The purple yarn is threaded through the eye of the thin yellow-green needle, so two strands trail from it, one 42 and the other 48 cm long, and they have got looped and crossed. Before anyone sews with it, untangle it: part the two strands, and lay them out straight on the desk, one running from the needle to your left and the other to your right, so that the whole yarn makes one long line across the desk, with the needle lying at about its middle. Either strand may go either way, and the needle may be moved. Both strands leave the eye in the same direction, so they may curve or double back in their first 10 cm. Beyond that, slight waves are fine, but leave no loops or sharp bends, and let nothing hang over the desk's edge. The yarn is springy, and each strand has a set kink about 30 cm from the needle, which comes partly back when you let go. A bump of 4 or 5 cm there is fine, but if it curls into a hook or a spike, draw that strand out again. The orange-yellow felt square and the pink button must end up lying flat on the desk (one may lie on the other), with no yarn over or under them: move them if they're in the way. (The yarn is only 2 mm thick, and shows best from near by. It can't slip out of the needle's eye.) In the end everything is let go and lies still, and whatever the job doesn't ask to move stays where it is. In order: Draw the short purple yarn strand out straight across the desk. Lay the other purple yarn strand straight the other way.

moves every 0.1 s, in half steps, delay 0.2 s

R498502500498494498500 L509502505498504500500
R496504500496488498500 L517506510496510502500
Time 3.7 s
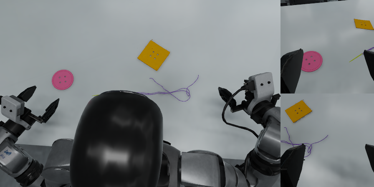C574 R569646299472561575595508529080e571638232 L433647293545528585589496454080e440654227

R490508503489470495500 L537512527491522507500
R484512506487456491500 L554516541489532511500e457480516
R480518506483440488493 L574526559483542516491e440474540
R478520506482432484493 L591530571481552516491
R481520508484428477493 L602536576482556518489
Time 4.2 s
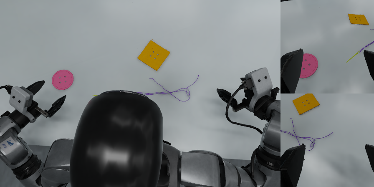C574 R567647300461566564588508546079e574633234 L439649298554536576582498443078e436652231

R480522506486426475500 L602542574480556520493
R482524504487426473494e513442551 L604548560482558524491
R484526502487426473500e507448556 L605550548484562526494
R480528502489426473494 L611554521488566523492
R478532502491426473500 L615554501492568521494
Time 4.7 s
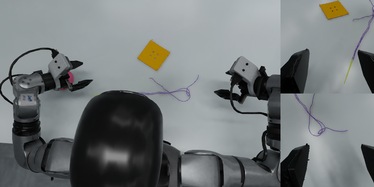C574 R563651302448580530552502585068e578622243 L462655313575552542549499413062e426647252

R484540502494426464493 L619554484494566519492
R484542502494426462495 L621550482498566516495
R478552506498430460491 L621548480500564516494
R475562509500432458494 L619544482503562514500
R472574517508434455490 L615542485505558514493
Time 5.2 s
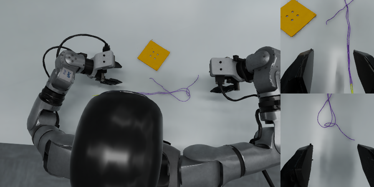C574 R556656305459591501498498600058e577618257 L488666313578562500501498400051e433645273

R468574523515432452493 L615542487507558511495e595482567
R470570525520440458492e478508540 L598534492507550511495e592474557
R473558527523448464495e479500534 L582530494507544509500
R484540520516462474500 L556518498505530506500
R485528514513474485500 L535508505507520505500
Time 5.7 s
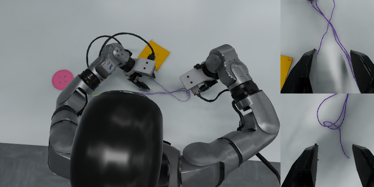C574 R549671307488599493455501589045e572622266 L512674308568567471462498408043e451644286

R493508515509486493500 L517498510508510501500
R495498513508494497500 L511490509508506499500
R495494511 L509484509508504497500
R495492513 L509482511506504497500
R495492511 L509482511506502497500
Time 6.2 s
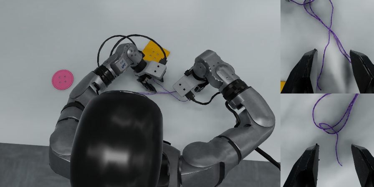C574 R547678308501600498440502580042e570623269 L519679307561569462450497414042e461642289

R495492511 L507482511506502499500
R497492510 L507484505
R497492508 L504488504
R499494506 L504494502
R498496504 L502496502
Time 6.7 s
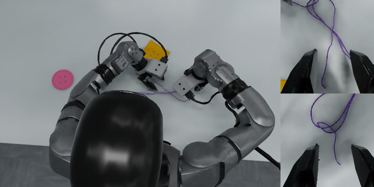C574 R547678309501600500439501579042e570623269 L519678308561570463449499414042e461641290

R500498502
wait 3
R502506500500500500491 L500502502502506500493
R506510501500500500491 L502506502502510502493
R508520503500502500482 L502514504505522508484
R512530501498502498487 L500522504507530511487
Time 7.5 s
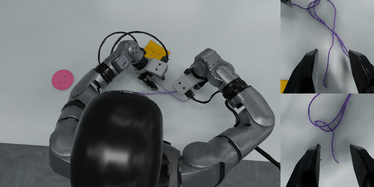C574 R547677310500600501440499580036e570623270 L520677308560570463447500415037e463640290

R510532499498502498492e497500506 L496528502505524512490
R508528497e497496506 L488534501503514508500
R505524493 L486534501501506506500
R503522492 L490530501
R501520494 L492526501
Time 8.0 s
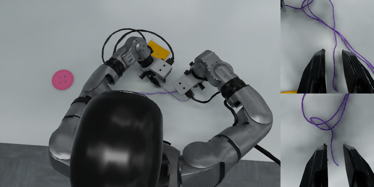C574 R548682312502600502440499580020e569623271 L521680309551574456435500424021e472635292

R499520494 L492524503
R501516494 L492516505
R503512494 L494512503
R501510494 L494510503
R501510492 L494510503
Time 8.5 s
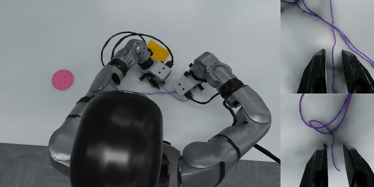C574 R548684312501600502440499580020e569624271 L521683309550574456434501425021e477634291

R501510492 L494512503
R499510494 L494510503
R501510494 L494510503
R501510494 L496510502
R501510492 L496508502
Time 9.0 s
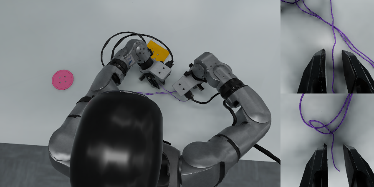C574 R548684312501600502440499580020e569624271 L521683309550574456434501425021e477633291

R501510492 L496508502
R501510492 L496508502
R501510494 L496508502
R501510494 L496508502
R501510492 L496508502
R501510492 L496508502
R499510492 L496508502
R501510494 L496508502
R501510494498500500480 L496506500500498502480
R501510494496500500480 L496506500500498502480
R499510494498500500492 L496506500500498502492
R497510492 L496506498
R499510492 L496506500
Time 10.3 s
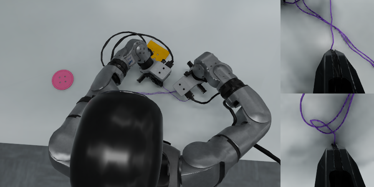C574 R549684312501600502440499580000e569624271 L521683309550575456433501425000e477633291

R499510492 L496506498
R501510492 L496506498
R501510492 L496506498
R501504490 L494502499
R503496490 L494498501496498502500
R503498490 L494496497498496502500
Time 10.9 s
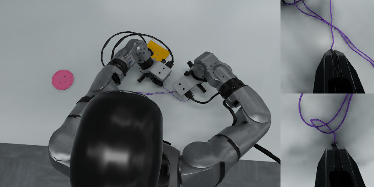C574 R548684312501600502440499580000e569624271 L521683309550575456433502426000e477634291

R507478487496504500500 L489484495
R511460489496508500500 L487468491500496500500e420528504
R520444482498516500500 L478460482502492502500
R524438480500522502500 L481454472500492498500
R530444475500526502500 L475462470502488498500
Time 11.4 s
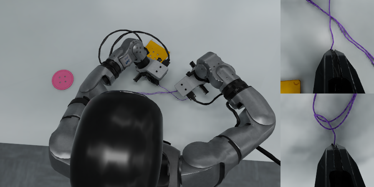C574 R550681310502600501443500582000e570621269 L517682310549577460437499422000e467637292

R529454471498528502500 L477466472502488498500
R522468478500522502500e514462475 L484472481502492496500
R515476484500516502500e508466483 L493474489499494494500e468486501
R503490490498506502500 L501480494499498494500e482484504
R501498492 L501486494
